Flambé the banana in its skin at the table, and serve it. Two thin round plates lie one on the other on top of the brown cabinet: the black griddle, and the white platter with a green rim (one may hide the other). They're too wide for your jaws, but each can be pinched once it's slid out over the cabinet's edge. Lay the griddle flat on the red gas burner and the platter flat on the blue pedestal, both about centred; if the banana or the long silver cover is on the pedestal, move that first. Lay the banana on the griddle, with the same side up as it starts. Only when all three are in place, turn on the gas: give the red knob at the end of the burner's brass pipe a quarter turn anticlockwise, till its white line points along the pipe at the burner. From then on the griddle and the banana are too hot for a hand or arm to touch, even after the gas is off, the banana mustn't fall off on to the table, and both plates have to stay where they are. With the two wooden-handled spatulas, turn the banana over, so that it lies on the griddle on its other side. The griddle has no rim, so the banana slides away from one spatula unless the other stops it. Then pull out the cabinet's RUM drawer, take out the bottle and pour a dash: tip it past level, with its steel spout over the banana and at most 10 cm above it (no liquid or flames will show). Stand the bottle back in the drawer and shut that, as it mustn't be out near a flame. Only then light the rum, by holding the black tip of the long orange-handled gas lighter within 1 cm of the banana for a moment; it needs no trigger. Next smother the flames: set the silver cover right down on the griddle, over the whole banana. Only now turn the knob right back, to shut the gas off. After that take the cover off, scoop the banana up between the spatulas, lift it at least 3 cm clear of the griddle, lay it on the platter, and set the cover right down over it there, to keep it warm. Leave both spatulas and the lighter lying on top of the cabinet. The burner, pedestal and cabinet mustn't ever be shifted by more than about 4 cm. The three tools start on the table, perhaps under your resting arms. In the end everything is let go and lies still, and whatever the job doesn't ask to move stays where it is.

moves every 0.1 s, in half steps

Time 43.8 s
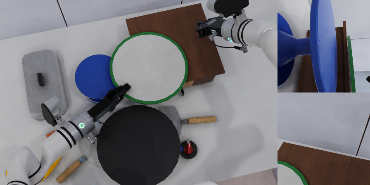C570 R544714378465577554584500554000e589665284 L495727337569524568517403517010e436672239

L498500500502500500490
L498496500
L500482500503500494490
L500468500508500491490
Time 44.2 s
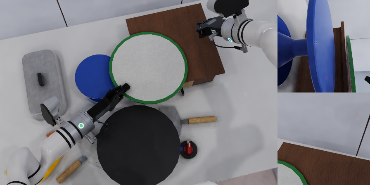C570 R544714378465577554584500554000e589665284 L495725337569521569516402515009e436672239

L496456499510498488491
L492456499510496488492
L473456493510488489494
L453456488508480491495
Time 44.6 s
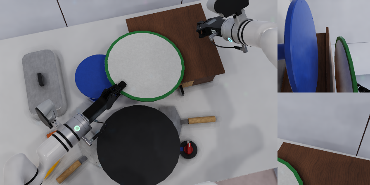C570 R544714378465577554584500554000e589665284 L492718336566513574509401509005e435674233

L436468483505474493500
L426482482501470496500
L440490484500474498496
L444502483503476496496
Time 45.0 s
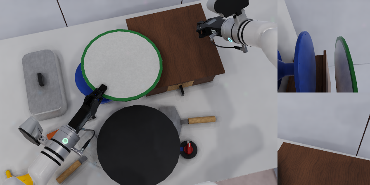C570 R544714378465577554584500554000e589665284 L479716332552512585507401509005e434676217

L440516482501474496496
L450514484501476494496
L465514490503482494496
L475516494503486494496
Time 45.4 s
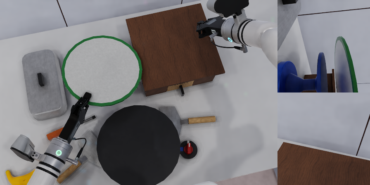C570 R544714378465577554584500554000e589665284 L468722329538512592506401511005e439678211

L481514495503488496496
L488504496503492496496
L496504499503496494496
L500502502505498497496e497500518
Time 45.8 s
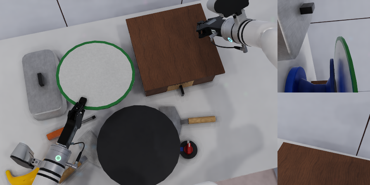C570 R544714378465577554584500554000e589665284 L465726328533512594505401512005e442679211

L503500505e495500517
L501496506
L499494506
L503498505
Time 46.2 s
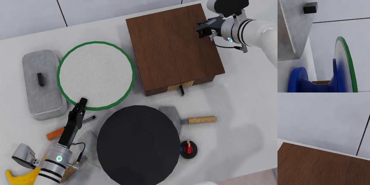C570 R544714378465577554584500554000e589665284 L465728328533511594504401510005e441679214

L501502504
L501504504
L501504504
L502504502
